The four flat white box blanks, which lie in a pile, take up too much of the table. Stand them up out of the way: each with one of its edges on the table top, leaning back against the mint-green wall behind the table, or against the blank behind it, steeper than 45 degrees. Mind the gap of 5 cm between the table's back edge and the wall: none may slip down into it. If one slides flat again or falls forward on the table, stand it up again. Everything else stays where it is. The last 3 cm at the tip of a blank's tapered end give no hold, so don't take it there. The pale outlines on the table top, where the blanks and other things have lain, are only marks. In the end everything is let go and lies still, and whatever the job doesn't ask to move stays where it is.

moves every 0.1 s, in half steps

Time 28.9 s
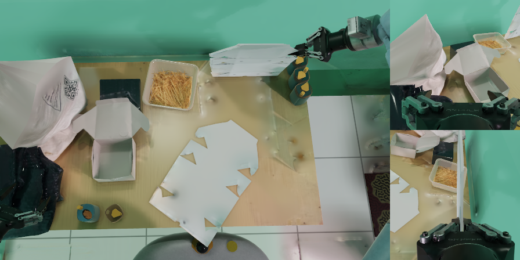C573 R566723380435574517497476597007e610636282 L389738282525560576595501467103e416697148

R504504520496500500514
R504504516500500498511
R502496518503502488508
R500486524504504480500
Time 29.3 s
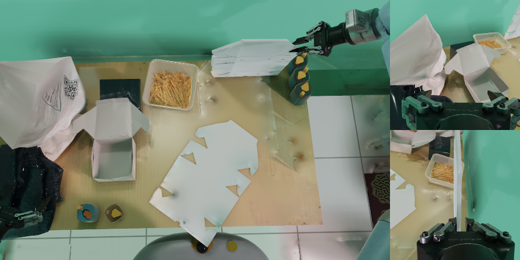C573 R567723384439577519498475597016e605637286 L389738282525560576595501467103e416697148

R490478539504504474505
R491486553505506468505
R494488566507508469510e445492529
R500486570509508471508e441506531
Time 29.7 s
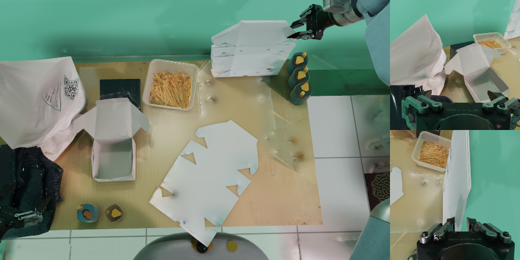C573 R566720396459588525497472596024e596632290 L389738282525560576595501467103e416697148

R497490574510508475513
R497496574512508475510
R503500573514508477515
R506500569514508479510
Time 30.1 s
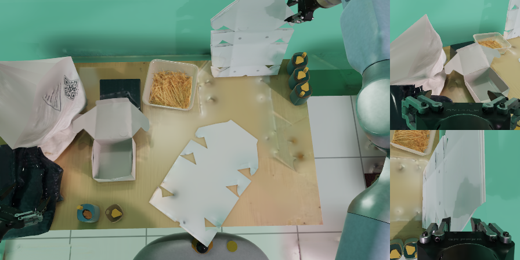C573 R565719411475590535497463593039e583635295 L389738282525560576595501467103e416697148

R505502557515506485514
R504500547519504490509
R508502519511502493506e517490494
R500504496e514494495
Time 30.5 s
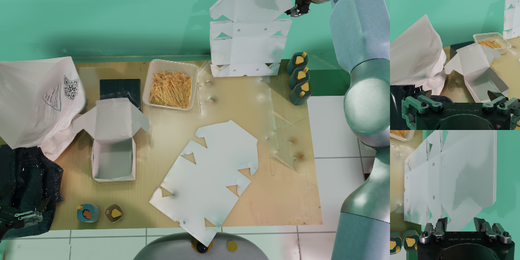C573 R565719419482588544497454589050e580637297 L389738282525560576595501467103e416697148

R494500497
hold
hold
R498504496
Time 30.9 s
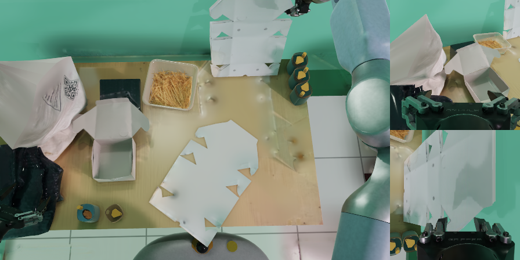C573 R565718419481588545497454589050e581637296 L389738282525560576595501467103e416697148

R498504496
hold
hold
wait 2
R508488501502500500500
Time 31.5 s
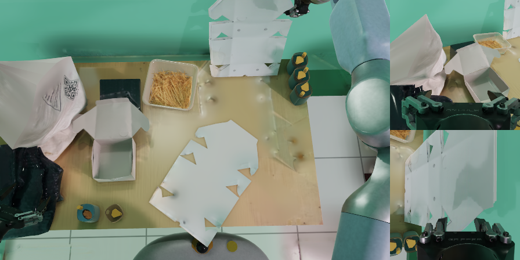C573 R565719419481588544497455589050e581636296 L389738282525560576595501467103e416697148

R516476499
R524468502506500501500
R524466502506500501500
R516478481506502499505
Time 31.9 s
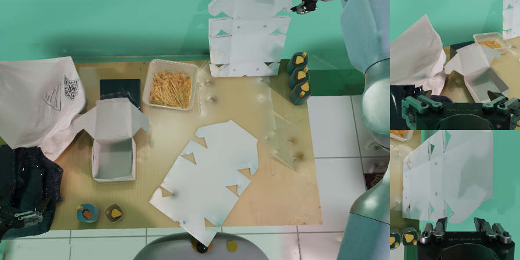C573 R569714418481587546497453588050e585632295 L389738282525560576595501467103e416697148

R507486465508502497505
R493504427508500497512
R483518404509500495510
R476524393509500495515e591466432
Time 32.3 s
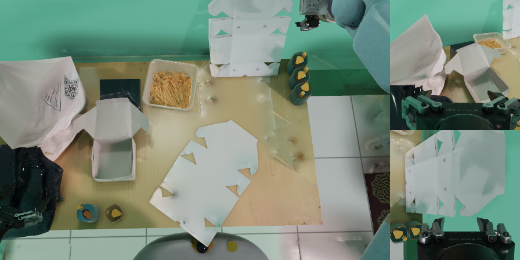C573 R571713408486583554498445584062e600619284 L389738282525560576595501467103e416697148

R471522397509500495510e582488437
R471514425506500499510
R475508449504498500505
R490500479
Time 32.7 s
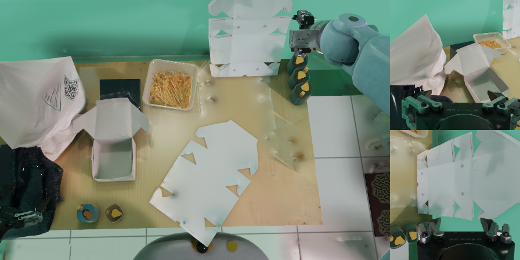C573 R567716392489581558497441581074e612617275 L389738282525560576595501467103e416697148

R501500494
R502496502
R502496502
R502496502
R504498502
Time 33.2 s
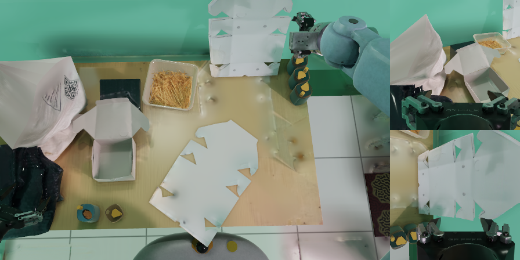C573 R567716391489581558497441581074e613617274 L389738282525560576595501467103e416697148

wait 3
R496506496500506502500
R491512491500510502500
R470530473497522508500
R460546460495532512500
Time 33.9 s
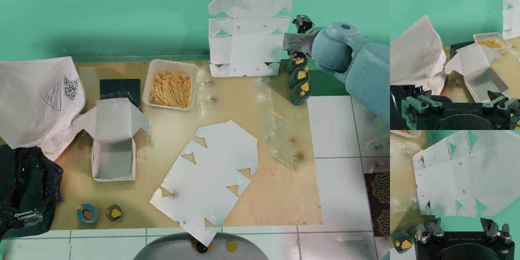C573 R566719389495580560511441580074e612618275 L389738282525560576595501467103e416697148

R443564443495540516507
R437572438494550518507
R428578429492550519509e435490546
R432574433495550516506
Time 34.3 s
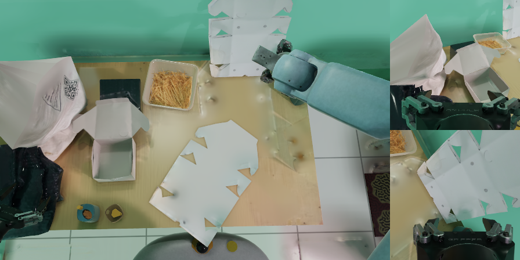C573 R555731379504582557544447573082e608622280 L389738282525560576595501467103e416697148

R442572436497554514507
R436580430494552518500e448550545
R432580431494552520506e440546543
R437572438495552516500
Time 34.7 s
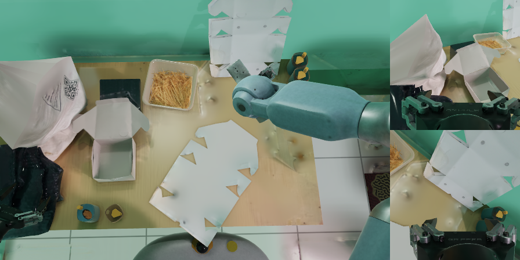C573 R545745367517584551576456548089e596630289 L389738282525560576595501467103e416697148

R435572438494552518506
R437572442496554520505
R439572442496554518507
R439574440494554518505
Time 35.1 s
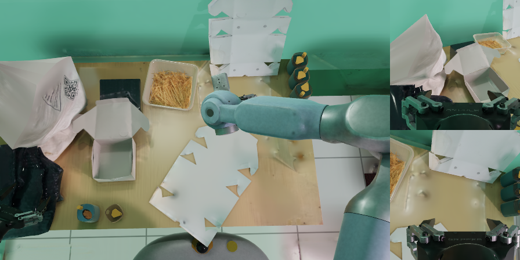C573 R532761353525589539595470509096e584645296 L389738282525560576595501467103e416697148

R439572444494554520506
R444570449496554520505e470598499
R450566457497548516505e476600494
R452568457495542516500
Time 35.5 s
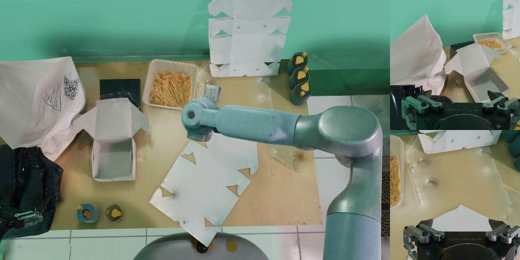C573 R521775343526593527595482473102e577663296 L389738282525560576595501467103e416697148

R449572467497532512500
R452578471497524508500
R452582473497524510500e460592476
R455582482497526510500e463596468
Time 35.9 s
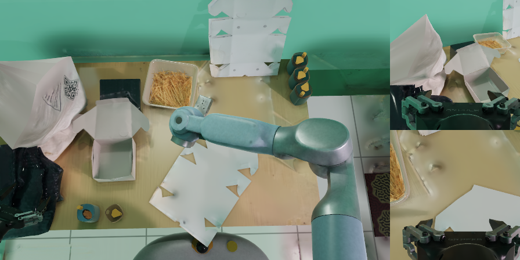C573 R512789338524595522589488456103e570677293 L389738282525560576595501467103e416697148

R467568483495522508500
R475546490498514504500
R488520497500508502500
R492508495e499514494
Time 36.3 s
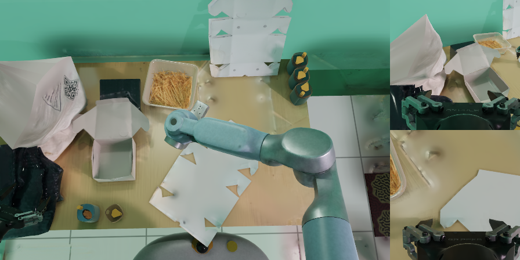C573 R508797337524595519585489449103e565685291 L389738282525560576595501467103e416697148

R494502497e503510494
R496504496
R500504498
hold
hold
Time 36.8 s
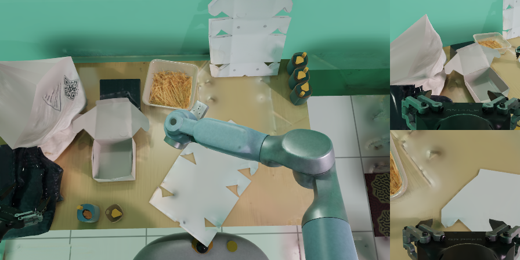C573 R508797337523595518585489448103e565686290 L389738282525560576595501467103e416697148

hold
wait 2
R498510500
R498518500
R498518498
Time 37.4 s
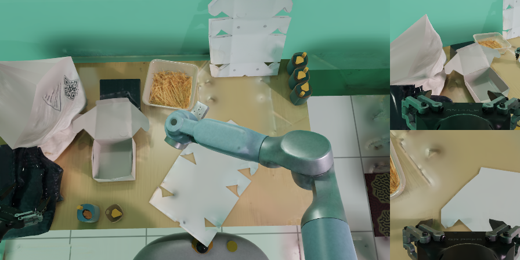C573 R508799337523596518585489448103e564687290 L389738282525560576595501467103e416697148

R498512498
R500510500
R498510500
R498508500e499514492
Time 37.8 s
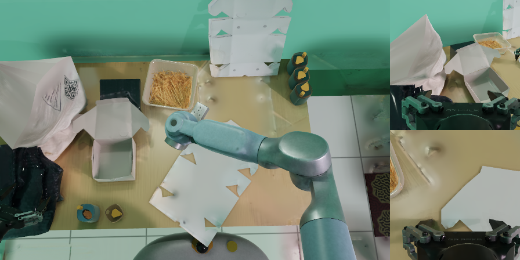C573 R508801337523596519585490448103e563688289 L389738282525560576595501467103e416697148

R498506498e501512494
R501504494
R501504494
R501504494
R501504494
R501504494
R501504494
R501504494
R501504494
R501504494
R501504494
R501504494
R503502492
R505498492
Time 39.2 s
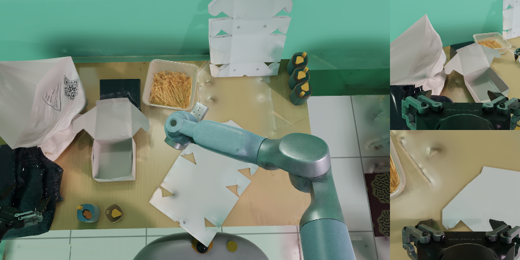C573 R508801337523596519585490448104e564689288 L389738282525560576595501467103e416697148

R511498489
R519498490
R523500490
R527500490500504500500
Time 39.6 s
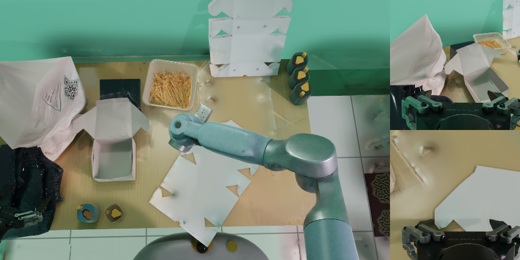C573 R511801335523596518585490448104e568689288 L389738282525560576595501467103e416697148

R529498491500508500500
R531498489500510500500
R529500489498510500500
R529500489498510500500
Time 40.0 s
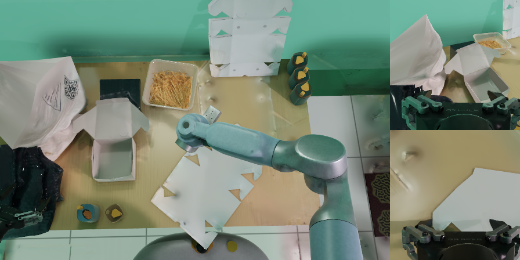C573 R517801333524596516581490443104e572689288 L389738282525560576595501467103e416697148

R529498489500512500500
R529498487500512500500
R528500484500510500500
R527498486500510500500
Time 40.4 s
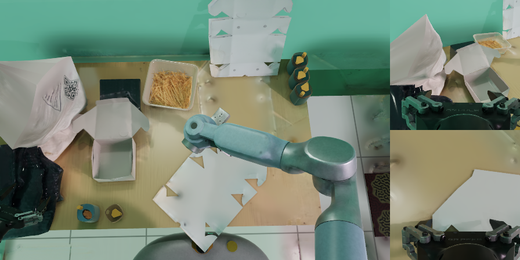C573 R523801331525596514576490435104e578689286 L389738282525560576595501467103e416697148

R528498484498510500500
R530498485498510500500
R528498484500510500500
R528500484500510502500
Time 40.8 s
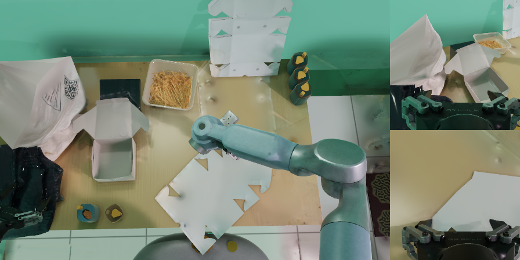C573 R529801328526596512570489430104e583689285 L389738282525560576595501467103e416697148

R526498482498510502500
R526498482500512500500
R524498482500512500500
R524498482500510500500
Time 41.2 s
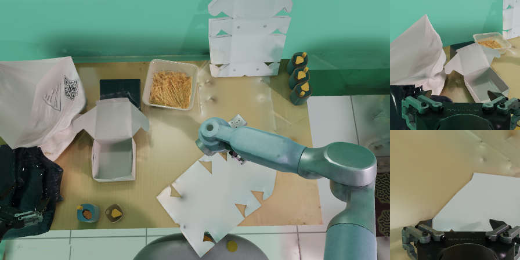C573 R535801325527596509564490424104e587689283 L389738282525560576595501467103e416697148

R524498484500508500500
R515498485498506502500
R507498491
R502498498
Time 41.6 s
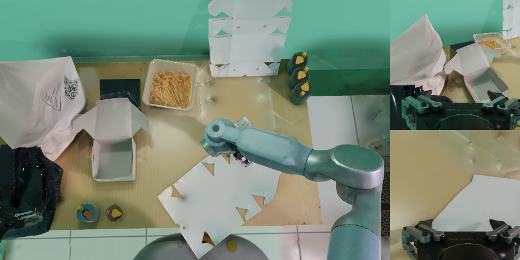C573 R538801323526596508561489422104e591689282 L389738282525560576595501467103e416697148

hold
hold
R493498493
R487498489
R490500483500502500500
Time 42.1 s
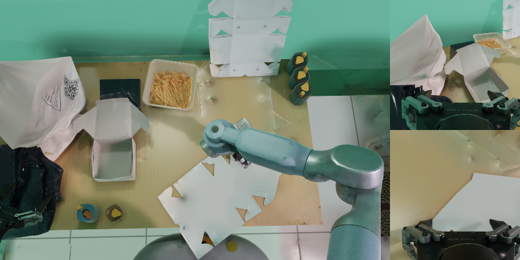C573 R537801322526596507561489421104e591689281 L389738282525560576595501467103e416697148

R494500479500504500500
R508500479500506500500
R518498480500506500500
R524498478500508500500
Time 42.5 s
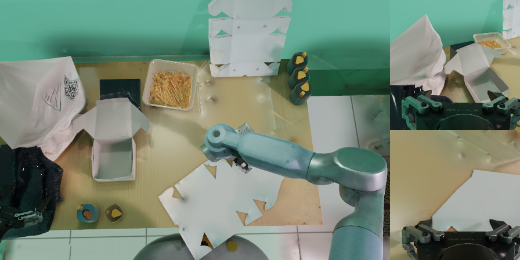C573 R539801317527596506557489418104e593689280 L389738282525560576595501467103e416697148

R520498478500508500500
R518500478500506500500
R516498477500506502500e524508480
R518498476500508502500e524510478
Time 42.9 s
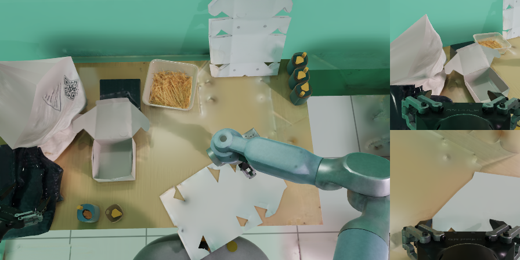C573 R543801314527596505553490416104e597690277 L389738282525560576595501467103e416697148

R518500476498508502500
R516498477498508500500
R516498475500508500500
R514500475500508502500
